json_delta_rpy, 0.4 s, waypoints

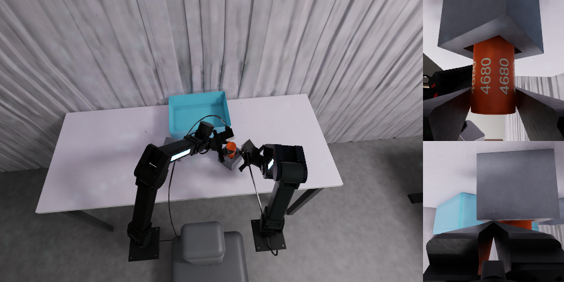R 365 -192 89, 65 57 -49, -65 76 2, 0. L 375 -142 131, 11 -81 -58, 99 14 -1, 46. Camera -150 -35 1072, 52 -2 -86, -7 -100 -2

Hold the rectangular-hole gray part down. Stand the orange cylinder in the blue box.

{"right": {"position": {"x": -1.2, "y": -2.4, "z": -0.6}, "rotation": {"roll": -0.8, "pitch": 0.6, "yaw": -0.8}}, "left": {"position": {"x": -0.4, "y": 0.2, "z": 35.0}, "rotation": {"roll": -0.1, "pitch": 0.1, "yaw": 0.1}, "grip": 0.36}}
